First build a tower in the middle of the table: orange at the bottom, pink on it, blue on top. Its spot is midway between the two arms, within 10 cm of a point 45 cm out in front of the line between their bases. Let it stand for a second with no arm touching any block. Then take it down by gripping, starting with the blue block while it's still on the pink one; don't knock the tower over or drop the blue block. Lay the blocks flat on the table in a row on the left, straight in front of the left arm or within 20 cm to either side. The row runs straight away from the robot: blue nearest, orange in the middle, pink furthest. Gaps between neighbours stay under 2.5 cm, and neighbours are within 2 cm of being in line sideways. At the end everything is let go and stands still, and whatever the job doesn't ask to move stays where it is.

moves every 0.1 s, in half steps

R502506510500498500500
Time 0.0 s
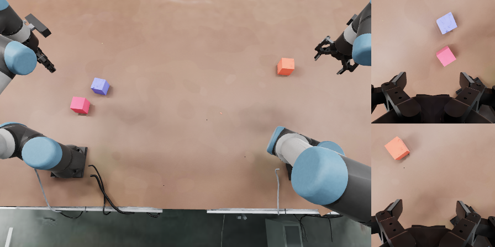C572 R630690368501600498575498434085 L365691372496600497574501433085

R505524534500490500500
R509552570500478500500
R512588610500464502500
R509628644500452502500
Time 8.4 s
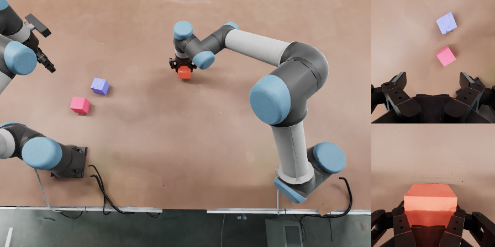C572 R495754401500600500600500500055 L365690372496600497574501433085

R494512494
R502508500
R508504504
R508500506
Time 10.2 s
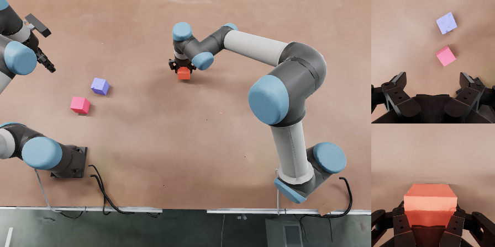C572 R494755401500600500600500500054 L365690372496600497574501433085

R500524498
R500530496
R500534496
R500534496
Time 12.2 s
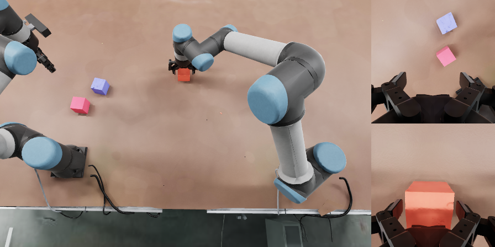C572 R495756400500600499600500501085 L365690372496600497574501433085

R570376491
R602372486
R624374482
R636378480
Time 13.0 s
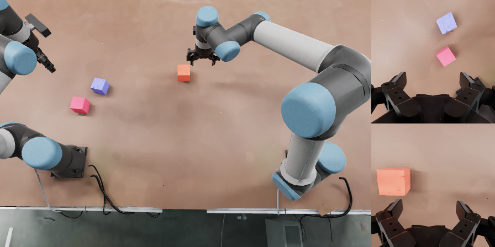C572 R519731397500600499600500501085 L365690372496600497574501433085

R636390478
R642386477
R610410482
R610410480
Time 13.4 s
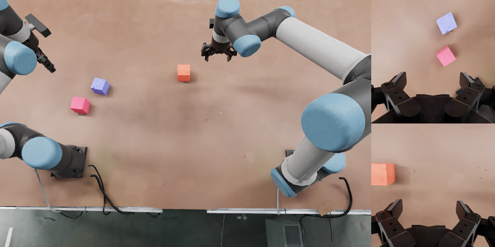C572 R534719394500600499600500501085 L365690372496600497574501433085

R614408480
R624400478
R634392478
R632394478
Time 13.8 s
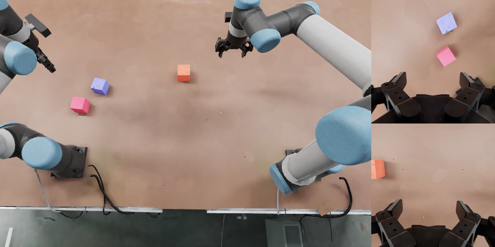C572 R548708392500600499600500501085 L365690372496600497574501433085

R626400478
R604416480
R586430482
R558452487
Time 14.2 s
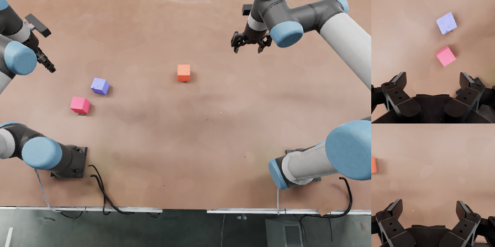C572 R561698390500600499600500501085 L365690372496600497574501433085

R536468491
R522480494
R512488496
R508490498
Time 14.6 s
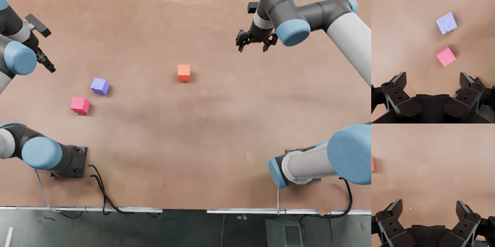C572 R564696389500600500600500501085 L365691372496600497574501433085

R506492498
R504494498
R502496498
hold
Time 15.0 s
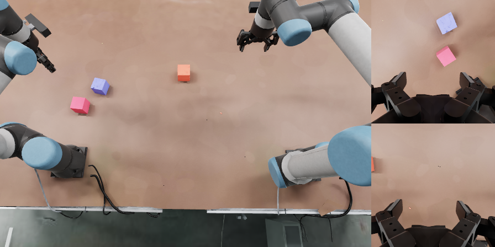C572 R564695389500600500600500500085 L365691372496600497574501433085

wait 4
L502508500500498500500
L508530500500490500500
L516562500502480500500
L524602496502468500500
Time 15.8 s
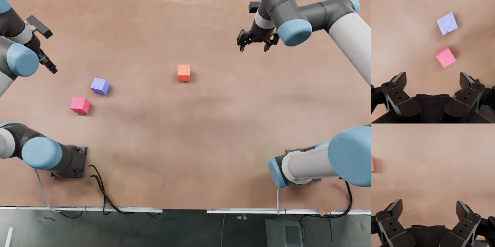C572 R565695389500600500600500500085 L365694372496600497577501436085

L532638487504456498500
L534668477504446498500
L533690465504440498500
L529698451504436498500
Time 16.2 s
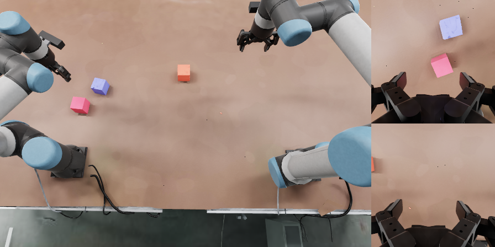C572 R564695389500600500600500500085 L369712370498600498588501453085

L521698442504434498500
L513686434504436496500
L505666432504442496500
L499638436502450496500
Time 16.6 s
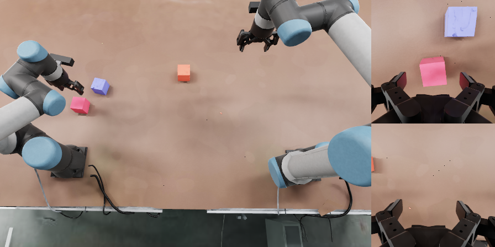C572 R564695389500600500600500500085 L371735363499600500598501478085

L495602448502464498500
L495566464500476498500
L498538478500486500500
L500520488500494500500
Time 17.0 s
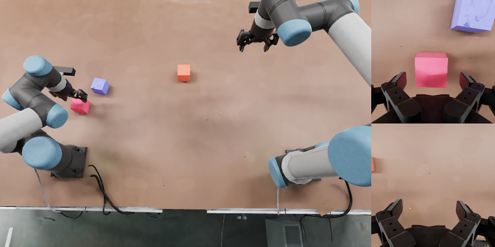C572 R564695389500600500600500500085 L371744358500600500600500491085

L500510494
L500504498
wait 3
L498510500
L496520502
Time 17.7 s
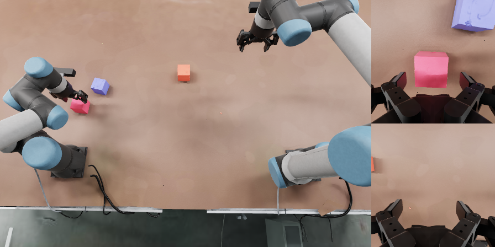C572 R564695389500600500600500500085 L371745357500600500600500491085

L494530502500504500500
L494536502
L494538502
L496540500
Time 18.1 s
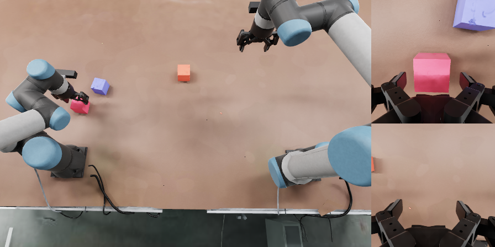C572 R564695389500600500600500500085 L370749357500600500599500490085

L496540500
L498542500
L498542500
L498542500
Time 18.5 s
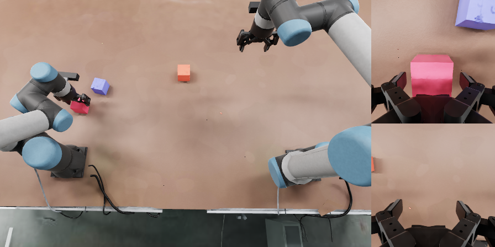C572 R564695389500600500600500500085 L370754357500600500599500489085

L498538500
L498532500
L498526500500500500460
L498518500500500500460
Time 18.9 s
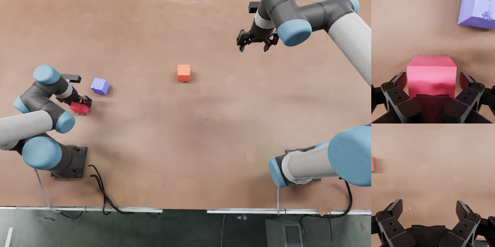C572 R564695389500600500600500500085 L370759357500600500599500489085

L498512500500500500460
L498506500
L498504500500500500460
L498502500500500500460
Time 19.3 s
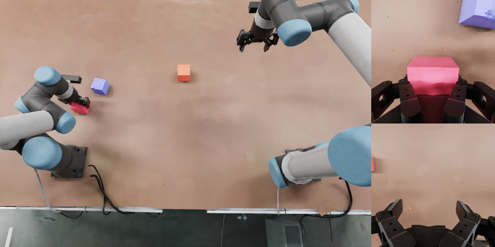C572 R564695389500600500600500500085 L370760357500600500599500489051

L498500500500500500460
L498500500500500500460
L498484502500500500460
L500470502
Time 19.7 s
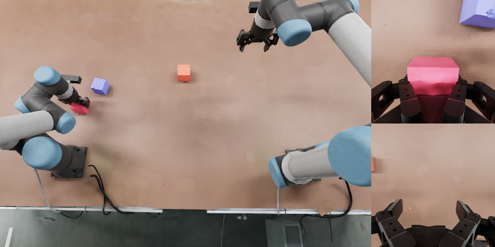C572 R564695389500600500600500500085 L370759357500600500599500489051

L520442508
L540418515
L560402523
L577392529
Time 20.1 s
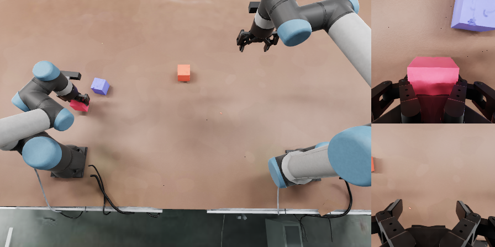C572 R564695389500600500600500500085 L373752358500600499599500489051

L574404527
L566416525
L548440517
L532460511
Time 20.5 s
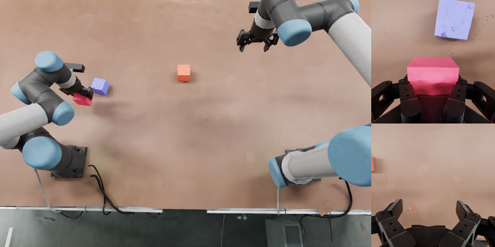C572 R564695389500600500600500500085 L380742361500600499599500489051

L520476508
L512484506
L508490504
L506492504
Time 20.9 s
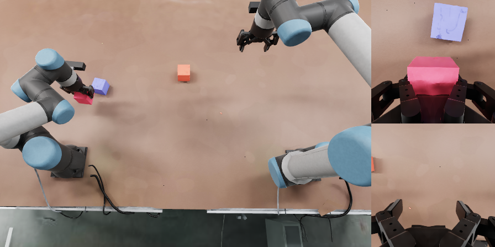C572 R564695389500600500600500500085 L382740362500600500599500489051

L504496502
hold
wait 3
L506498506
L530486523
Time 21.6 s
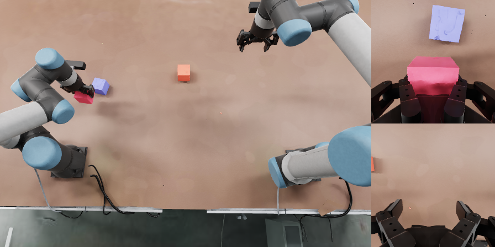C572 R564695389500600500600500500085 L383739362500600500599500489051

L567472549500498500490
L613456578
L664444605500494500490
L712440626500492500490
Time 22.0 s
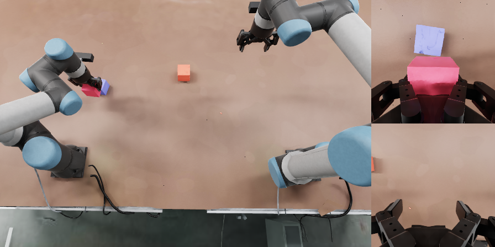C572 R564695389500600500600500500085 L395734371500600500600500490051

L678454603498494502490
L712462610498494502490
L744474612498494502490
L700484588
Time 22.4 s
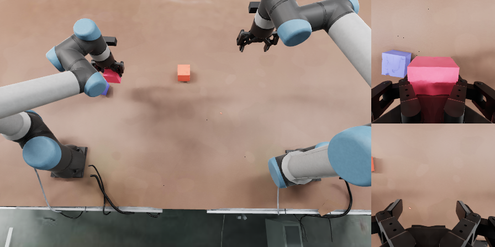C572 R564695389500600500600500500085 L420729384500600500600500493051

L736498590500494500490
L762514585500492500490
L713518564500494500490
L737532560500494500490
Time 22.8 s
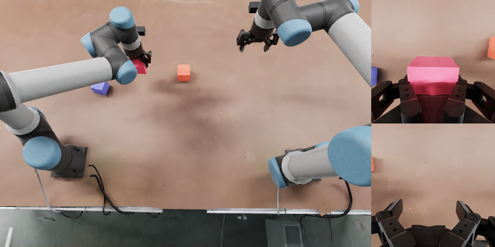C572 R564695389500600500600500500085 L448729395500600500600500496051

L747546550500494502490
L695542535
L700552526498494502490
L688558517
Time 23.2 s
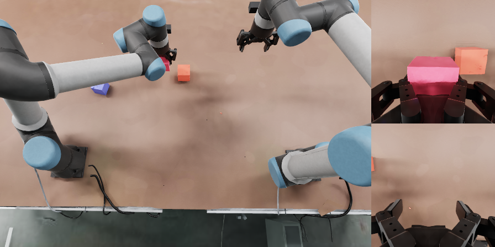C572 R564695389500600500600500500085 L474733400500600501600500498051

L674558511498494500490
L640552506
L594538502
L556526499
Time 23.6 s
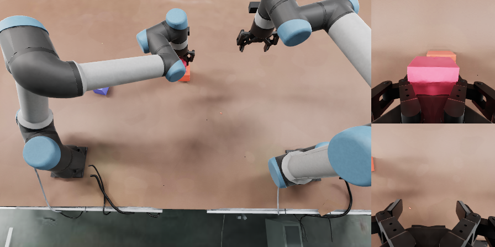C572 R564695389500600500600500500085 L492738401500600500600500500051

L528516498
L512512498
L504508498
L498504500
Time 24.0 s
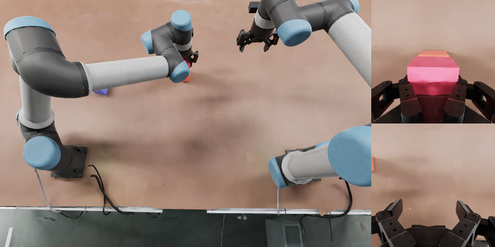C572 R564695389500600500600500500085 L495740401500600500600500500051

L496502500
L494500500
L494498500
L496498500
L496498500
L496496502
L498496502
L498496502
hold
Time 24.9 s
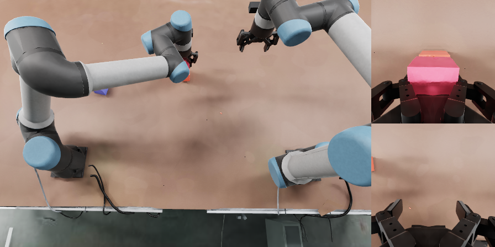C572 R564695389500600500600500500085 L495740401500600500600500500051

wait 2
L502506500
L502514500
L504520500
L504526500
L504530498
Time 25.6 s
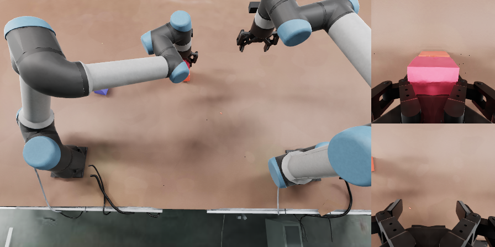C572 R564695389500600500600500500085 L495741401501600500600499500051

L504534498
L504530498
L502528498
L502522498500500502514
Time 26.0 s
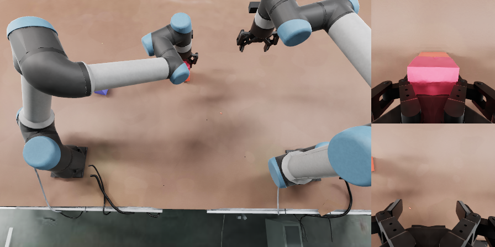C572 R564695389500600500600500500085 L495743401501600500600499500051

L502518498
L502514496500500502505
L502512496500500502505
L502510496500500502507
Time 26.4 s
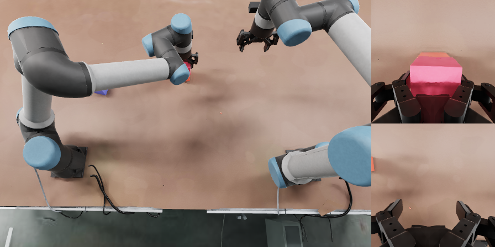C572 R564695389500600500600500500085 L495744401500600500600500500062

L502510496500500502494
L502508498
L502504498500500500505
L500500500500500500507
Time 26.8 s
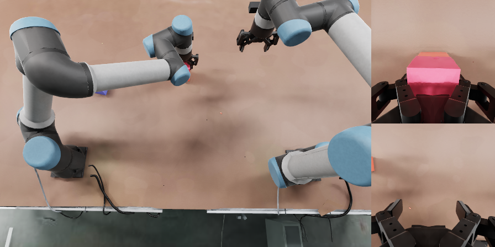C572 R564695389500600500600500500085 L495745401500600500600500500058

L500498500500500500507
L500486500500500500527
L500474500500500500525
L500448500500500500522
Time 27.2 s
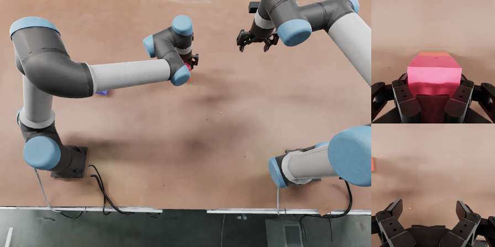C572 R564695389500600500600500500085 L495745400499600500600501500070

L502422502500500498520
L490406500500500498510
L478396498
L472408498
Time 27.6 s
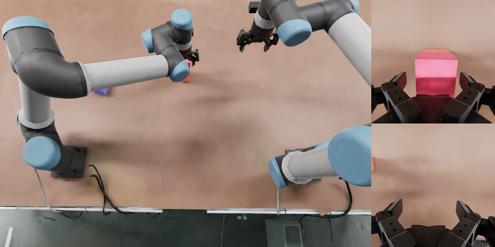C572 R564695389500600500600500500085 L494737400499600500600501500085

L468420499
L476442500
L482460500
L488474502
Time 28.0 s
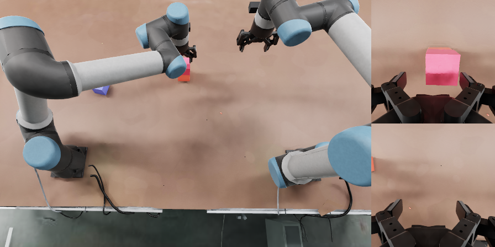C572 R564695389500600500600500500085 L491730400499600500600501500085

L492482502
L494486502
L494488502
L496490502
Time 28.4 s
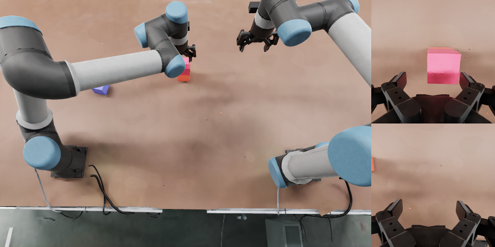C572 R564695389500600500600500500085 L491729400500600500600500500085

L496492502
L498496502
hold
hold
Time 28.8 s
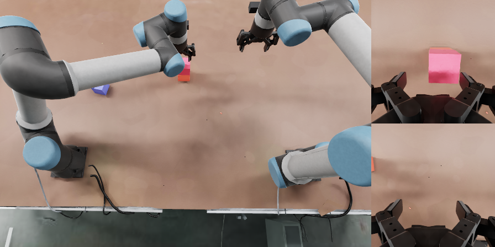C572 R564695389500600500600500500085 L490728400500600500600500500085

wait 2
L488504502
L450506509500504500500
L392510516500508500500
L324516521500512500500
L256524518500516500500
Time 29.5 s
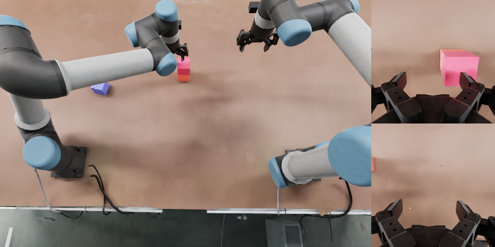C572 R564695389500600500600500500085 L479729402500600500600500498085

L294520512500514500500
L254528496500516500500
L224538477500518500500
L276532476500514500500
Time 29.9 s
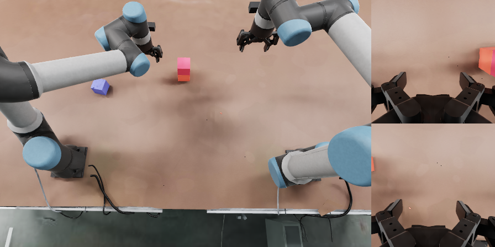C572 R564695389500600500600500500085 L449732402500600500600500491085

L245544454500516500500
L235552431502518500500
L289544440502514500500
L281550422502516500500
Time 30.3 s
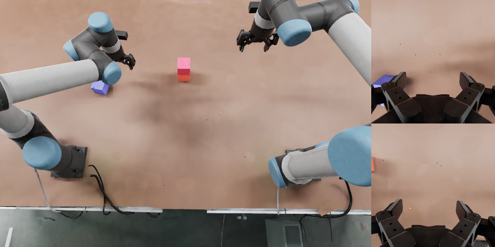C572 R564695389500600500600500500085 L420738396500600500599500484085

L294552414500514500500
L308550411500514500500
L347542423500510500500
L397530446500508500500
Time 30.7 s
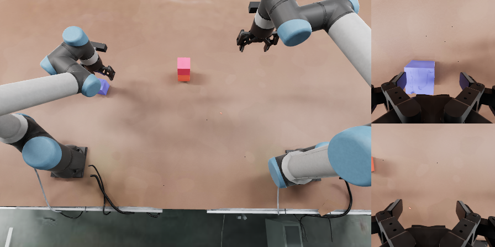C572 R564695389500600500600500500085 L397743386499600500598500479085

L439518467
L470510483
L486506492
L494502496
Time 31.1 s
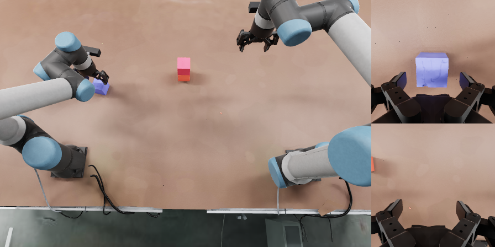C572 R564695389500600500600500500085 L392745383499600500597500477085

hold
hold
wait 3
L502510502
L500520502
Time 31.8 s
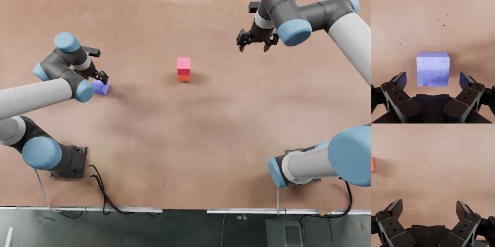C572 R564695389500600500600500500085 L391745383500600500597500477085

L500530502
L500538500500502500500
L498542500
L498544498
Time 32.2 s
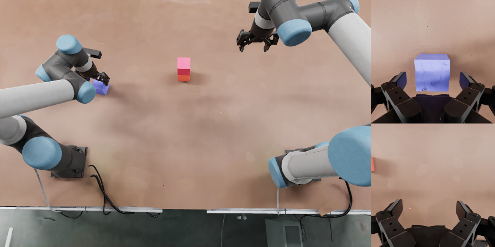C572 R564695389500600500600500500085 L391749383500600500597500477085

L498544498
L498544498
L498544498
L498544498
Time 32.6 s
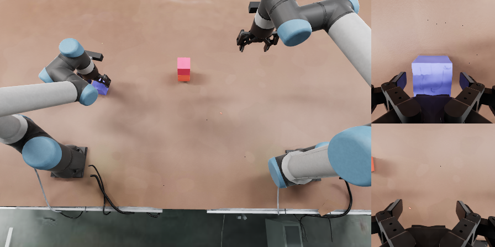C572 R564695389500600500600500500085 L391754383500600500597500476085

L498542498
L498538498
L498530498498500500460
L498524498498500500460
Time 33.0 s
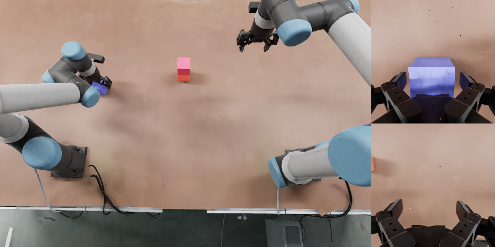C572 R564695389500600500600500500085 L392758383500600500597500476085

L498516498498500500460
L498512498
L498508496500500500460
L498506496500500500460
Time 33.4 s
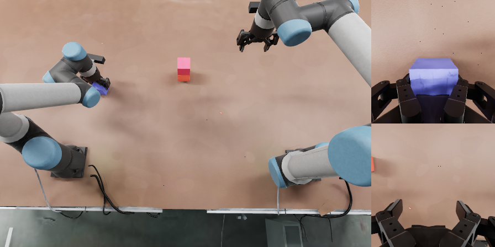C572 R564695389500600500600500500085 L391759383500600500597500476051

L498504496500500500460
L498504498500500500460
L498488498500500500460
L500474500
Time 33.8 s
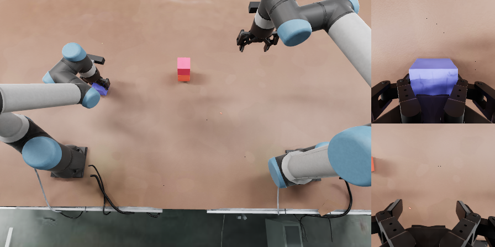C572 R564695389500600500600500500085 L391759383500600500597500476051

L518446502
L536424507
L566398515
L590380518
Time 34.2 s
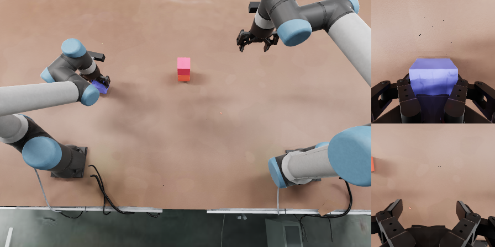C572 R564695389500600500600500500085 L394752383500600500597500476051

L606368522
L616362522
L592390518
L586396516
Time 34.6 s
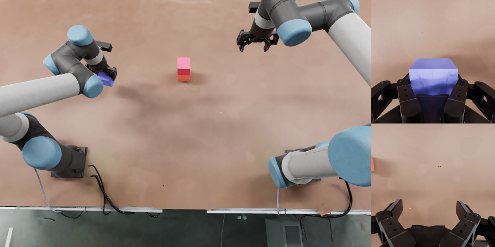C572 R564695389500600500600500500085 L406738385500600500597500476051

L580402515
L572414513
L564422513
L546442509
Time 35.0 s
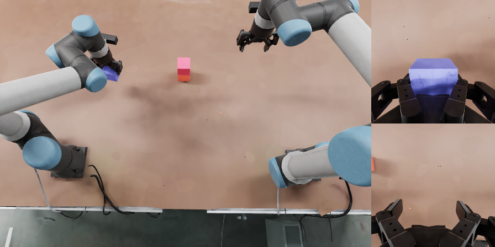C572 R564695389500600500600500500085 L415729387500600500597500476051

L530460507
L518474504
L512482504
L508486502
